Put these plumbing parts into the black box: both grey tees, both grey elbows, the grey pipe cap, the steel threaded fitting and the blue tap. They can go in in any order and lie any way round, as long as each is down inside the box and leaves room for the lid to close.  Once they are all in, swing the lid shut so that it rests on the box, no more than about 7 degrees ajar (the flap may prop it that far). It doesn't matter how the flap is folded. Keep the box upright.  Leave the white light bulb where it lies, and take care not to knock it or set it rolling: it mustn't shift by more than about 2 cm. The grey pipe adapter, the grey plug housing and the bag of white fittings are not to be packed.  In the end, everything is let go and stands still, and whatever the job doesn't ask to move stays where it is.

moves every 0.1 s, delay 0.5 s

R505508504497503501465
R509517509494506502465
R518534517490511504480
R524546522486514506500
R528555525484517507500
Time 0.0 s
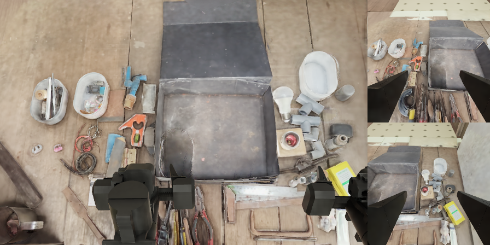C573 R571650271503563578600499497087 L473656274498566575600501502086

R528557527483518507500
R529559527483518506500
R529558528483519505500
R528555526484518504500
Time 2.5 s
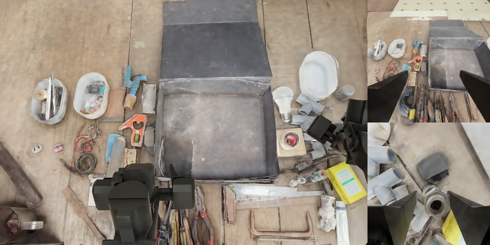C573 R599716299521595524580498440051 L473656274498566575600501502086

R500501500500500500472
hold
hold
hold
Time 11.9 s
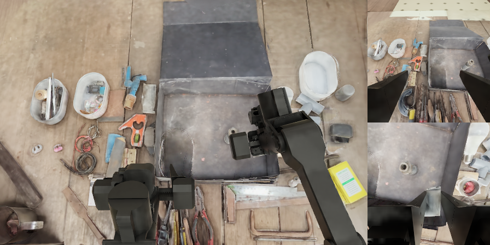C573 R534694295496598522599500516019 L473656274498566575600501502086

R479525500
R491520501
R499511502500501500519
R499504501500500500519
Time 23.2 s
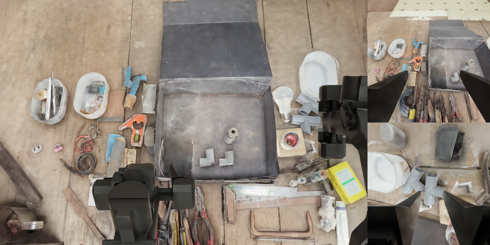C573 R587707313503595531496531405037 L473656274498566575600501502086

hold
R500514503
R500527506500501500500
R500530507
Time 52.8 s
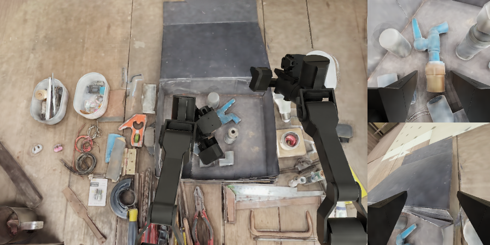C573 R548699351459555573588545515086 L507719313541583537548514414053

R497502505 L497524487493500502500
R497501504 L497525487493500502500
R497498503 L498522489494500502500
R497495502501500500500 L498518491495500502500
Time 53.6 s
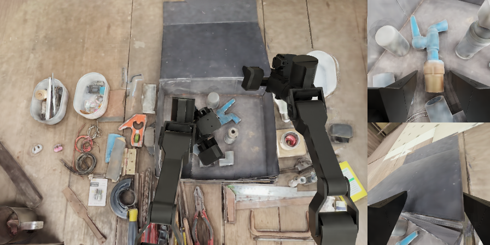C573 R543703354457554573587547517086 L507720312542583537549513414052

R497486503507501504500 L497516491495500502500
R496485502508501504500 L498516491495500502500
R496485501510501504500 L498516492495500502500
R496485500512500503500 L497516492495500502500
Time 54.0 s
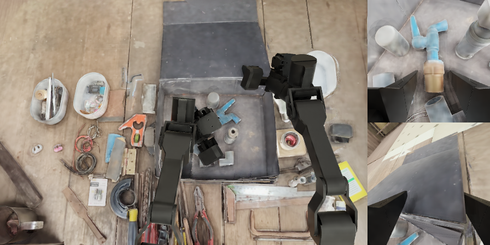C573 R543702354458553573587547516086 L507720312542583537549513414052

R497485498514499501500 L498515492496500501500
R496484497516499499500 L498516491496500501500
R496485496516499498500 L498516491495500502500
R496486495515498498500 L498516491495500502500
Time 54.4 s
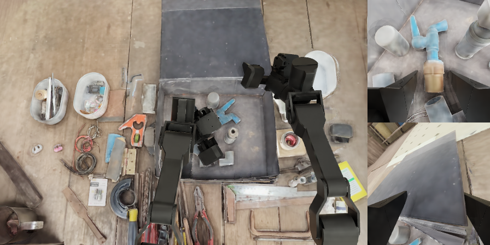C573 R543699355458545579585549517086 L507720312542583536549513414052

R496489493513498496500 L498516491495500502500
R496491492512498494500 L498517491495500501500
R497493491511497491500 L498516491495500501500
R496497491509497490500 L497516491495500502500
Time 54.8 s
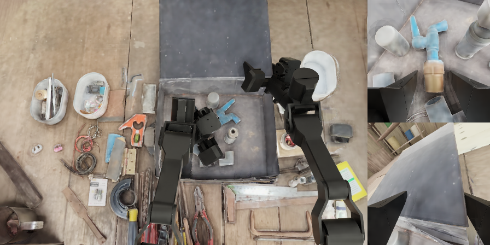C573 R543696355458529586585545526086 L507720312542583537549513414052

R496499491507497489500 L498516491495500502500
R497501491506498488500 L498516491495500502500
R497502491505498488500 L498516492495500501500
R497502491504497489500 L498515492496500501500
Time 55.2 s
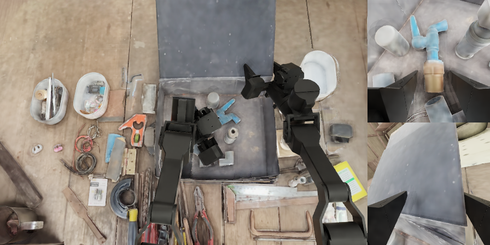C573 R543693353458518589588533535086 L507720312542583537549513414052

R498503492503498491500 L498515491496500502500
R498503493502498493500 L498515491495500502500
R498503495502498494500 L498515491495500501500
R497502496502499495500 L498516492495500501500
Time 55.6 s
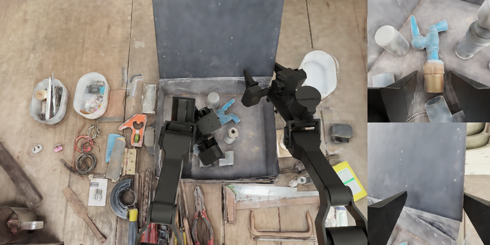C573 R543692349458517589591515540086 L507720312542583536549513414052

R498502498 L498517491495500502500
R497502499 L498516492496500502500
R496500499 L498515491496500502500
R497500499 L497516491495500502500
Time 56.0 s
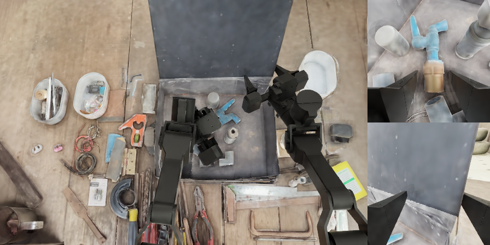C573 R544693347458518589591504542086 L507720312542583536549513414052

R497501499 L498516491495500502500
R497501499 L498515492495500501500
L498516491495500501500
L498516491495500502500
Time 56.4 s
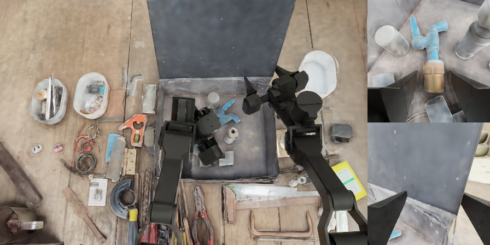C573 R544693347458518589591502542086 L507720312542583537549513414052

L498516491495500502500
L498516492496500502500
L498516492496500501500
L498516491495500501500
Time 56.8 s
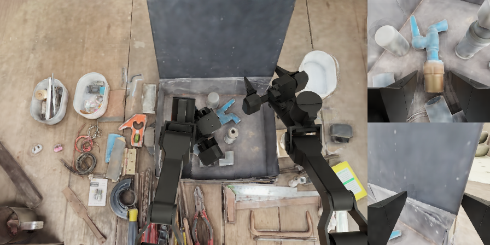C573 R544693347458518589591502542086 L507720312542583536549513414052

L497516491495500502500
R499501498500499499500 L500496501501500500500
R499502497501499497500 L503477511506500498500
R499502498501499497500 L499478504504500500500
L495476497
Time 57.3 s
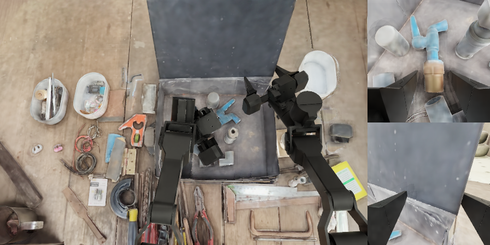C573 R544693347458518589591502542086 L507720312542583537549513414052

L488460490502499500493
L484447487502498499493
L482438485502498499495
L481436484502498500500
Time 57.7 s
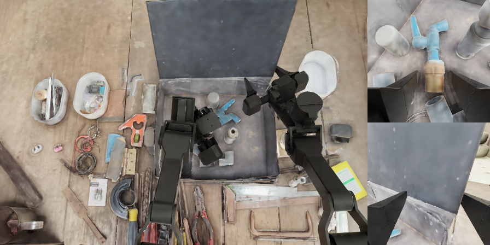C573 R544693346458518589590499543086 L506719312541583537549513414052

L485441493511493497500
L491448501518489494500
L497449512527483488500
L498445519532479485500
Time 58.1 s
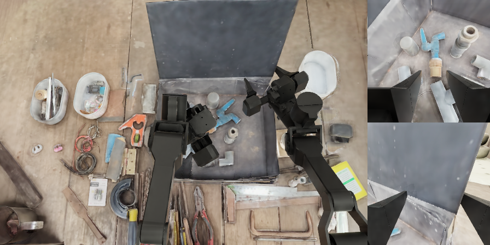C573 R544693346458518589590498543086 L501699308541582540551516416045

L499440523533477479500
L498436524532477475500
L498435523529479471500
L497434523528480470500
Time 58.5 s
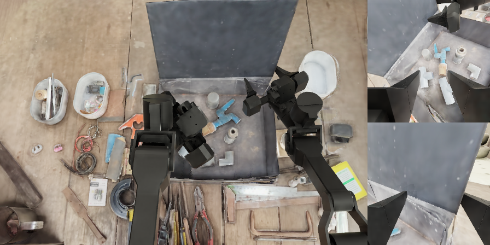C573 R544693346458518589590498543086 L496676309539567563564530429045

L499434525521485473500
L500434526515490476500
L501435526510496485500
L502442526506498493500
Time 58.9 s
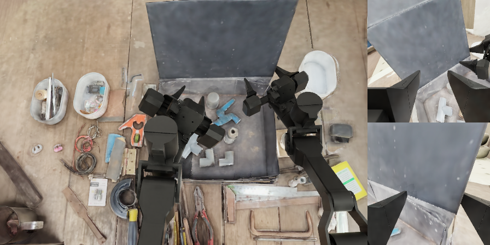C573 R544693346458518589590498543086 L496651320526520595591528470045

L502457520503499497500
L502471514
L501488508
L500498503
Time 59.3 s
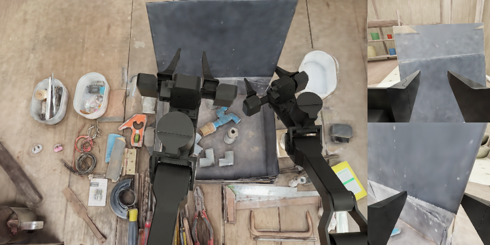C573 R544693346458518589590498543086 L496625331510490599599501490045

hold
L501502501
hold
hold
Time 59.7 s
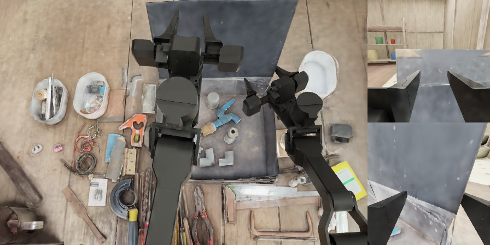C573 R544693346458518589590498543086 L497612338509487599600500491045

hold
hold
hold
hold
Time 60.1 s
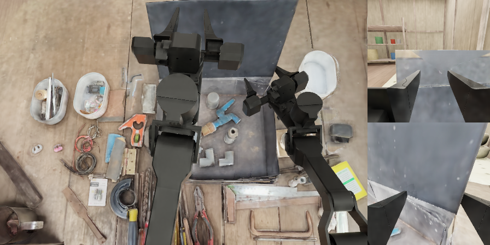C573 R544693346458518589590498543086 L497612338509488599600500491045

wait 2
R500501498501499498500 L499500499501499500500
R501502496501499495500
R501503495502499493500
R503503495503499492500
R503503496503499493500
R503504496502499494500
R502502497501500496500 L500500496
R502501499 L500501493499500500500
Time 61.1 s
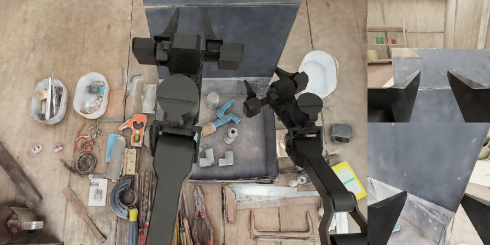C573 R544694345457519588589493545086 L497613338509487599600500491045

R510496489 L501502490
R518492477500501499500 L501502489498500500500
R535487472497508498500 L501504484496500500500
R546483474494515498500 L500505479495500500500
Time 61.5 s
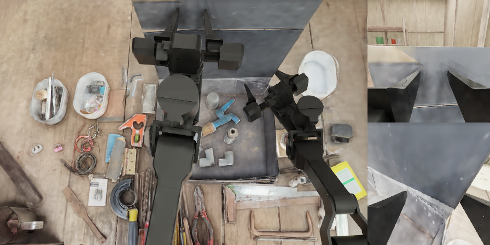C573 R544695343457520588587484546086 L497613338509487599600500491045

R556481475491520497500 L500509471494500501500
R558481475490521497500 L500512465493500501500
R557482472490523501500 L500515458491500501500
R556482469492524504500 L500519454490500501500
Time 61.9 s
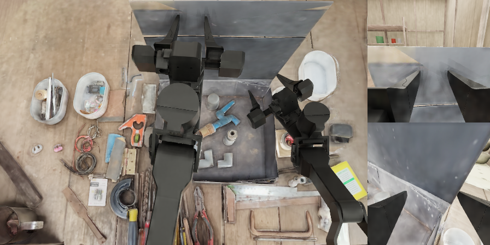C573 R549692335458522588588484546086 L497613333509490599600500491045

R549485468493523508500 L500525449489500501500
R543487469494522511500 L500530446488500501500
R533490476497517509500 L500537444487500501500
R524494483498512506500 L499543444486500501500
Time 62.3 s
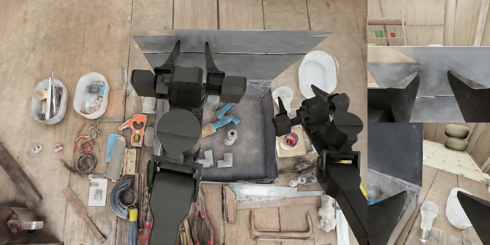C573 R570684324485535592596485522086 L497617319509500600600500491045

R513497492499506503500 L499548447486500501500
R507497497 L499551450486500501500
R504499500 L501558454486500502500
R503499500 L502563455485500502500
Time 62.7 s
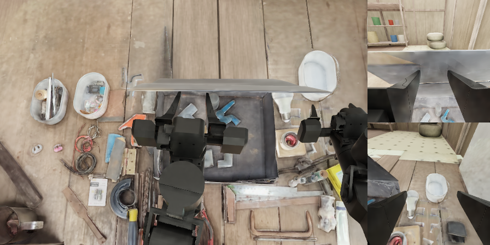C573 R587678312507543590600498493086 L497627296509516598600500491045

R503498500 L501568460485500501500
R503498500 L500569463486500501500
R503499500 L499566470487500501500
L499564475488500501500
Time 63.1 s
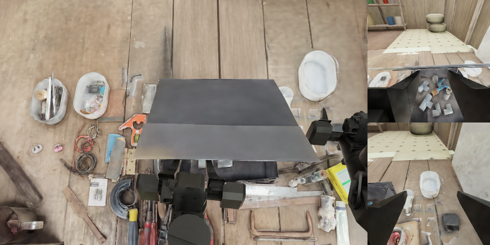C573 R589678311509544589599500489086 L497647275508535593600501491045

L498559482489500501500
L499554486490500501500
L500545491491500501500
L500542493492500501500
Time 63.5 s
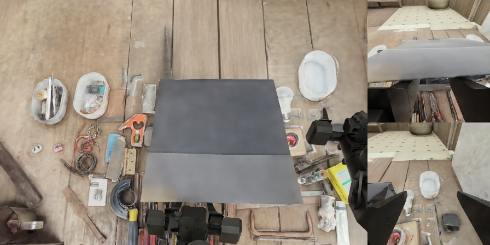C573 R589678311510544589599500489086 L497674259507553585600501491045

L500534495494500500500
L499528497495500500500
L499522499496500500500
L500519500
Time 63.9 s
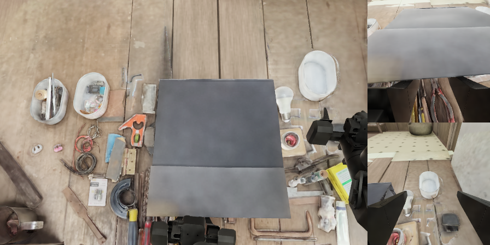C573 R589678311510544589599500489086 L496696252506564576600502491045

L500516500
L500514500
L500507501
L500502500
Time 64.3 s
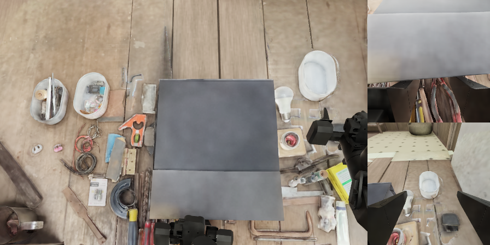C573 R589678311510544589599500489086 L496707250506570571600501491045

hold
hold
L500500490
L500500480
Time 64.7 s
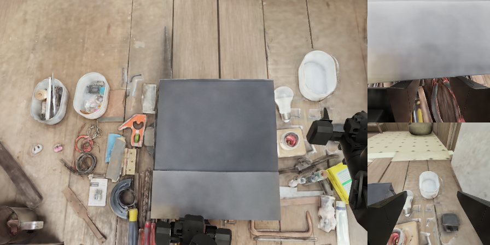C573 R589678311510544589599500489086 L496712251506570571600501491045

L496491473
L493481472
L490465472
L489454472
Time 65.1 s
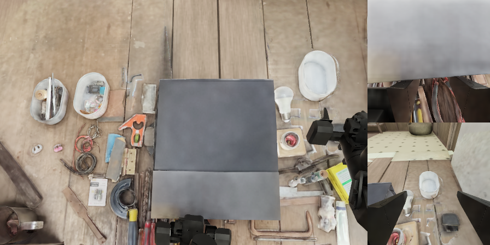C573 R589678311510544589599500489086 L496712250506570571600501491045

L490461478
L492473484
L496487493
L498495498
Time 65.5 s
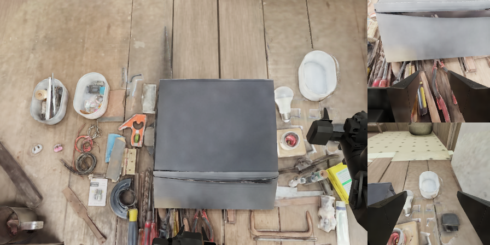C573 R589678311510544589599500489086 L494705239506570571600501491045

hold
hold
hold
hold
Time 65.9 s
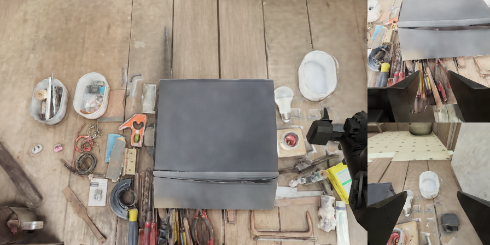C573 R589678311510544589599500489086 L491692232506570571600501491045

hold
hold
hold
hold
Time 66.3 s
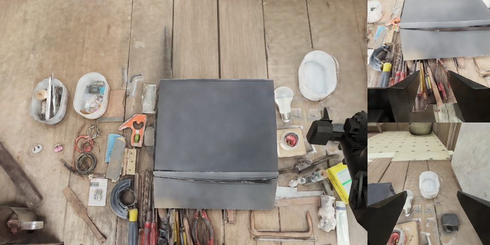C573 R589678311510544589599500489086 L490692232505570571600501491045

hold
hold
hold
hold
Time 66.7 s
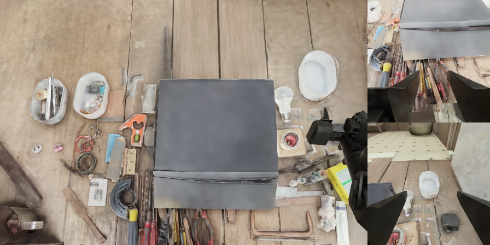C573 R589678311510544589599500489086 L490692232505570571600501491045

hold
hold
hold
hold
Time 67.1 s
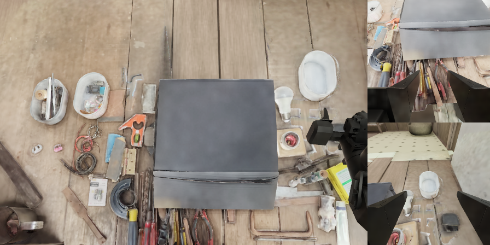C573 R589678311510544589599500489086 L490692232506570571600501491045

done
